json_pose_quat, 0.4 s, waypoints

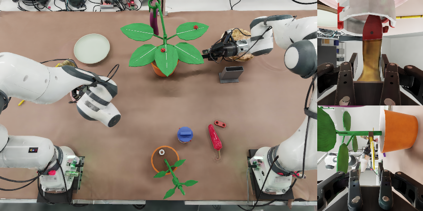R 537 -216 162, -22 97 1, -1 1 -100, 36. L 378 442 163, 69 66 -31, -69 72 -1, 38. Camera -84 17 1053, 35 1 -94, 0 -100 -1
{"right": {"position": [0.537, -0.216, 0.162], "rotation": [0.705, -0.700, -0.078, 0.082], "gripper": 0.036}, "left": {"position": [0.378, 0.442, 0.163], "rotation": [0.545, -0.306, 0.750, 0.215], "gripper": 0.038}}

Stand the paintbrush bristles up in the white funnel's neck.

{"right": {"gripper": 0.035}, "left": {"position": [0.374, 0.430, 0.143], "rotation": [0.541, -0.307, 0.753, 0.217], "gripper": 0.000}}
